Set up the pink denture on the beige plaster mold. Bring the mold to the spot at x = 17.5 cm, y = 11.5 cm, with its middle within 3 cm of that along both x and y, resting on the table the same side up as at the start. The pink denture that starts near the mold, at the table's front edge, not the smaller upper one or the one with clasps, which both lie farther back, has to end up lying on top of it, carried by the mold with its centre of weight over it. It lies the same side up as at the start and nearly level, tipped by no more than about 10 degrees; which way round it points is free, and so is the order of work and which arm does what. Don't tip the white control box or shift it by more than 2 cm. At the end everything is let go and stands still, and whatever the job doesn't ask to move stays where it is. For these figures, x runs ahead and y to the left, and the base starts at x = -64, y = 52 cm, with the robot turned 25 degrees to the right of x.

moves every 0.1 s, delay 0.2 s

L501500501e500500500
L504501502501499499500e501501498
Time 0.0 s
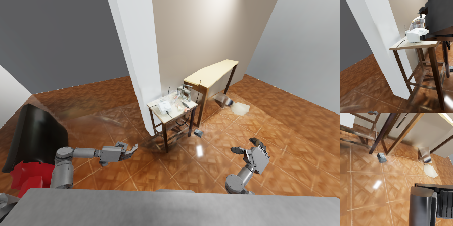C544 R613669337481568571402492482124e607635233 L408674347471545585595507529129e390631258 E500543

L507499505503498499500e503502496
L512497509505498498500e504502495
L516495512506497498500e505502494
L518493515507495497500e507503492
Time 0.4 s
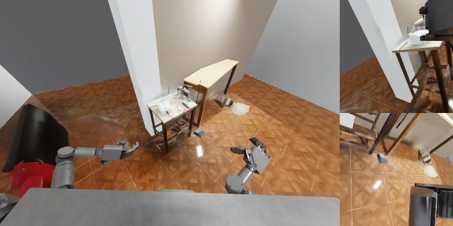C544 R613669337481567571402492482124e607635233 L410672350469541586595505532129e391631257 E500543

L521490516508495496500e508503491
L523487517508494495500e509503490
L525484517508492494500e510503488
L526481516509491492500e510503487
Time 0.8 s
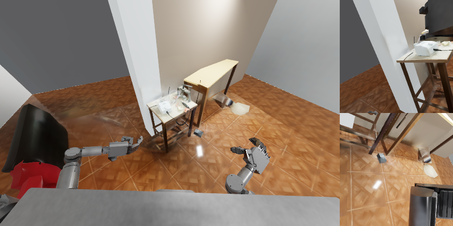C544 R613669337481567571402492482124e607635233 L418668357465533588592497538129e394632254 E500543

L527479515508490491500e511503486
L526477513507489489500e511502486
L525476510506489488500e512502486
L522477507504488486500e512501485
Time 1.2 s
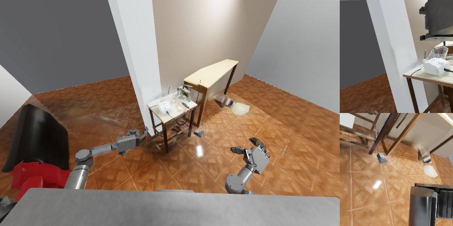C544 R613669337481567571402492482124e607635233 L429658365456526586585481549129e398633249 E500543

L520479504503487485500e512501484
L518482501501486484500e512500484
L515486498498486483500e511500484
L513491495495486483500e511499485
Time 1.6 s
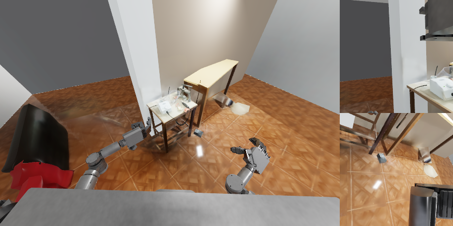C544 R613669337481567571402492482124e607635233 L438647368446530579568461562129e403633243 E500543

L512497492493487483500e511499485
L512503488491488482500e511498485
L512509485489488483500e510498485
L514514482487489484500e509498485
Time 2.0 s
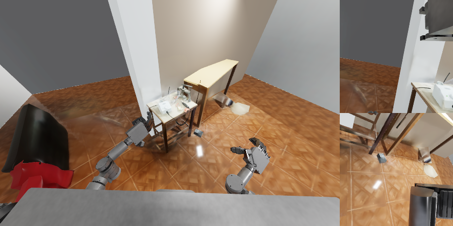C544 R613669337481567571402492482124e607635233 L443642366441549564543452576129e408633237 E500543

L515518479486491484500e509498486
L517521476485492485500e508497486
L519523474484494487500e507497488
L520523472484495488500e507497489
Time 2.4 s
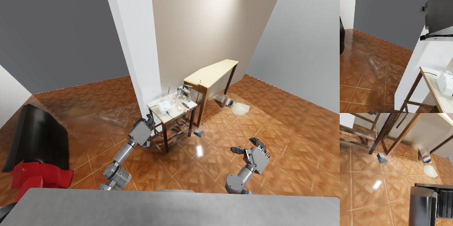C544 R613669337481567571402492482124e607635233 L448646359447572545520459589129e412632232 E500543

L519521472485496491500e507497489
L520521472486497492500e505498491
L521520473486499491500e504498492
L516516477489499495500e504498493
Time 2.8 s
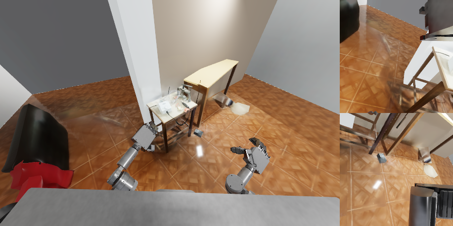C544 R613669337481567571402492482124e607635233 L456653348458587524508478597129e414631227 E500543

L516514479490499493500e503498495
L510510484493500497500e502499495
L507508489495501498500e501499497
L503506495e500500498
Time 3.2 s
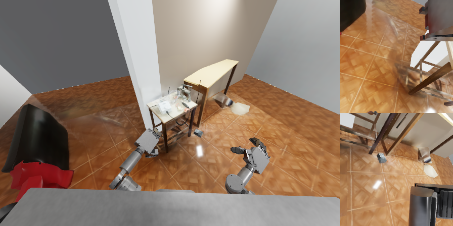C544 R613669337481567571402492482124e607635233 L462658340465593510505491600128e416630225 E500543

L501505497
L501504497
L501504498
L501504498
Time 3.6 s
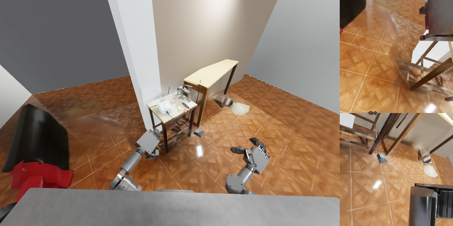C544 R613669337481567571402492482124e607635233 L463659338466594508505494600129e416630225 E500543

L501504498
L501503498
L500502499
hold
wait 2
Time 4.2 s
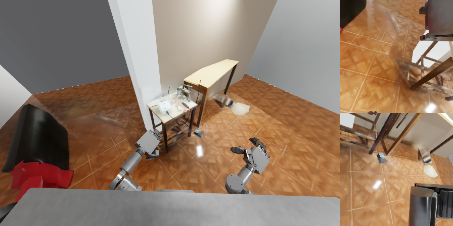C544 R613669337481567571402492482124e607635233 L463659338467594507505494600129e416630225 E500543

B505498500
B510496500
B514495499
B517493499
B518492499
B518492499
B518492499
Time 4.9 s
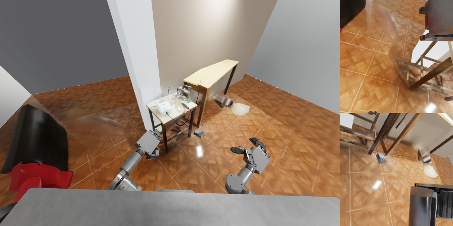C544 R613669337481567571402492482124e607635233 L463660338467594507505495600129e416630224 E500543

B519492498
B519492498
B519492498
B519492498
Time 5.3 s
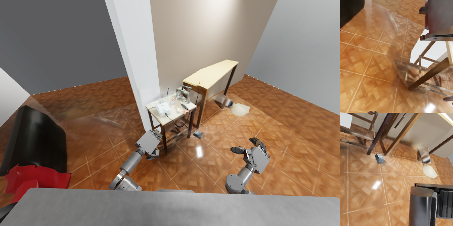C544 R613669337481567571402492482124e607635233 L463660338467594507505495600129e416630224 E500543

B518492498
B518492498
B518492498
B518492498
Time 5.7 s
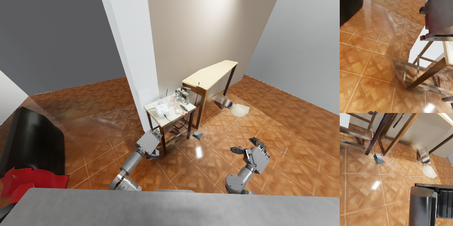C544 R613669337481567571402492482124e607635233 L463660338467594507505495600129e416630224 E500543

B518492498
B519493498
B519493499
B519493499
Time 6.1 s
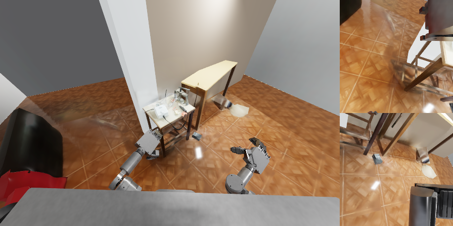C544 R613669337481567571402492482124e607635233 L463660338467594507505495600129e416630224 E500543

B519492498
B518492498
B518492498
B518492498
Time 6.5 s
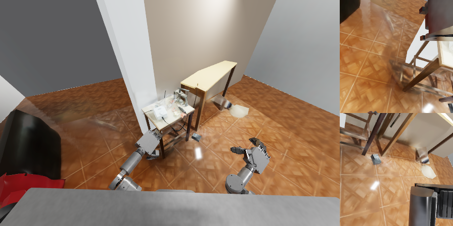C544 R613669337481567571402492482124e607635233 L463660338467594507505495600129e416630224 E500543

B518492498
B519492498
B519492498
B519492498
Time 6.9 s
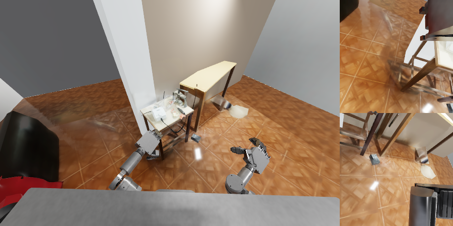C544 R613669337481567571402492482124e607635233 L463660338467594507505495600129e416630224 E500543

B518492498
B518492499
B518492499
B518492498
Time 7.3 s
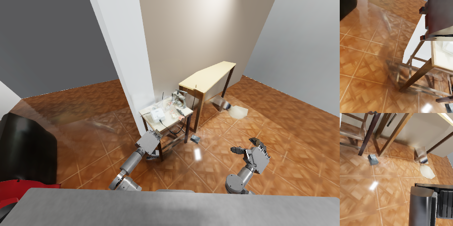C544 R613669337481567571402492482124e607635233 L463660338467594507505495600129e416630224 E500543

B519492498
B519492498
B519492498
B519492498
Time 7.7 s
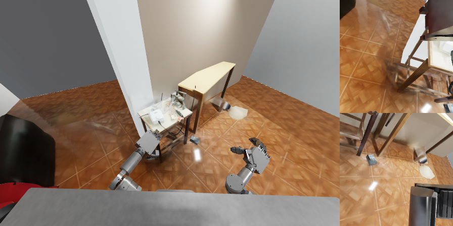C544 R613669337481567571402492482124e607635233 L463660338467594507505495600129e416630224 E500543

B518492499
B518492498
B518492498
B518493498
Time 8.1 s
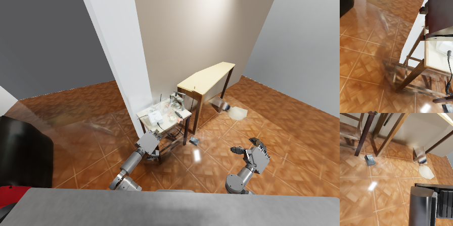C544 R613669337481567571402492482124e607635233 L463660338467594507505495600129e416630224 E500543

B518493498
B519493498
B519492498
B519492498
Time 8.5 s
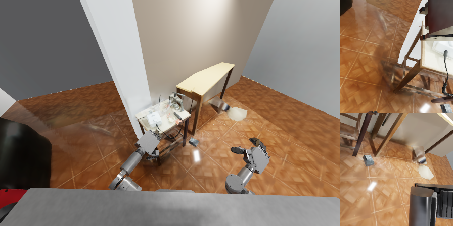C544 R613669337481567571402492482124e607635233 L463660338467594507505495600129e416630224 E500543

B519492499
B518492499
B518492498
B518492498
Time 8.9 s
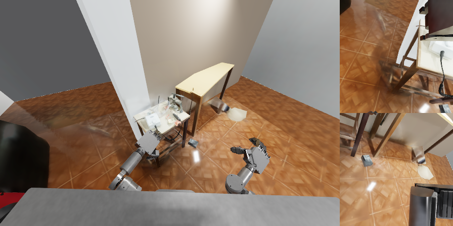C544 R613669337481567571402492482124e607635233 L463660338467594507505495600129e416630224 E500543

B518492498
B519492498
B519492498
B519492498
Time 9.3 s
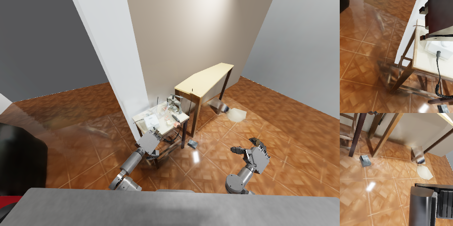C544 R613669337481567571402492482124e607635233 L463660338467594507505495600129e416630224 E500543

B519492498
B518492498
B518492499
B518492498
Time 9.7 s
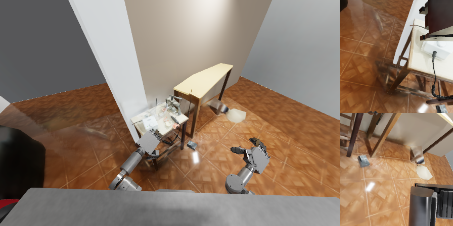C544 R613669337481567571402492482124e607635233 L463660338467594507505495600129e416630224 E500543

B518492498
B519492498
B519492498
B519493498
